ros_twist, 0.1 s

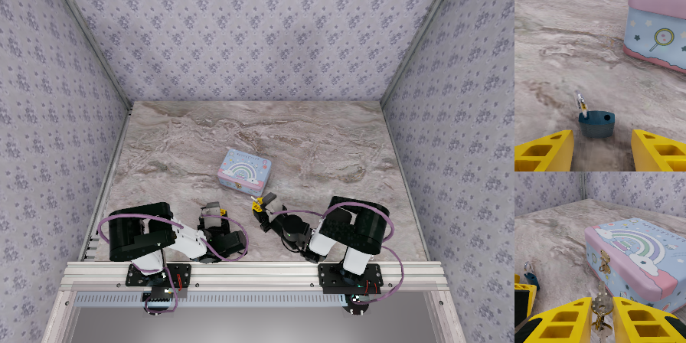R 211 -10 96, 74 66 -14, 67 -75 1, 14. L 205 143 23, 91 13 -40, 15 -99 1, 39. Camera -164 -8 945, 50 0 -86, 0 -100 0

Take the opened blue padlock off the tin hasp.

right_twist: {linear: {x: 0.000, y: 0.000, z: 0.000}, angular: {x: 0.00, y: 0.00, z: 0.00}}
right_gripper: {position: 0.008}
left_twist: {linear: {x: 0.029, y: 0.007, z: 0.000}, angular: {x: 0.04, y: 0.00, z: -0.01}}
left_gripper: {position: 0.038}
